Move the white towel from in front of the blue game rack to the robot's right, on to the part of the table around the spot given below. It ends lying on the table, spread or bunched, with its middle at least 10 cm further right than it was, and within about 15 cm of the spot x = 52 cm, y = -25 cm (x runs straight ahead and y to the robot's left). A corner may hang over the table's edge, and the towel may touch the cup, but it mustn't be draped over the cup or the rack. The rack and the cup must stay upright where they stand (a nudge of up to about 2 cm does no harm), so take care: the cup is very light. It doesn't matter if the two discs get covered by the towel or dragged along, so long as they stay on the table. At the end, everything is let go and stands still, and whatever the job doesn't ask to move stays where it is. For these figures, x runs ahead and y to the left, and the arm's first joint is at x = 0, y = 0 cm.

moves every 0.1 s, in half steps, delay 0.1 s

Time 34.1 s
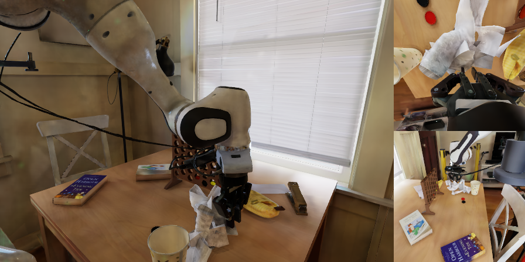C513 R526590372506600499572497569029e429459337

R450578503502498515500
R450578503502498515500
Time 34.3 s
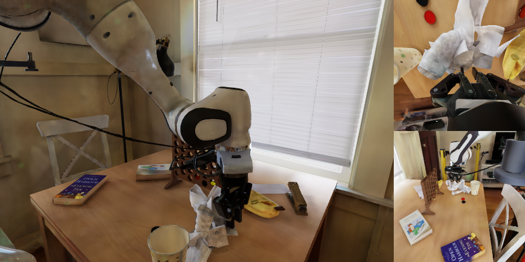C513 R526590372506600499572497569031e430459338

R450576503502498515500
R450576503502498515500
R450576503502498515500
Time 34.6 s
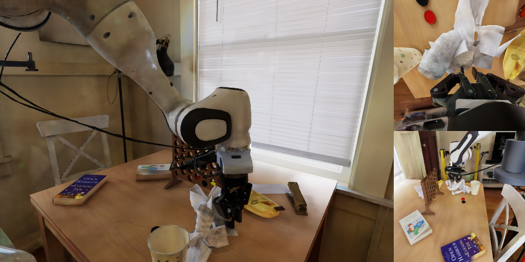C513 R526590371506600499572497569030e430460338

R448576504502498515500
R449576506502498515500
